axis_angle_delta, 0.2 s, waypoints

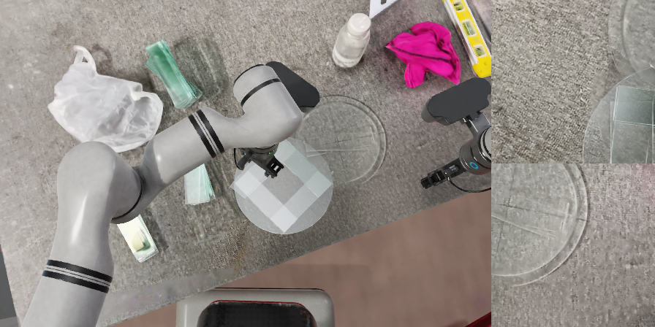R 327 -341 73, 0 0 -100, 42 -91 0, 47. L 353 -8 55, -1 0 -100, -62 -79 0, 38. Camera 157 -1 880, 23 2 -97, 1 -100 -2

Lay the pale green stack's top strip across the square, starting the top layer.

right position: 0.0 0.0 0.0; rotation: -0.28 0.02 0.96 0.1
left position: 0.0 -0.3 -0.4; rotation: 0.01 -0.12 -0.99 3.4; gripper: 2.6
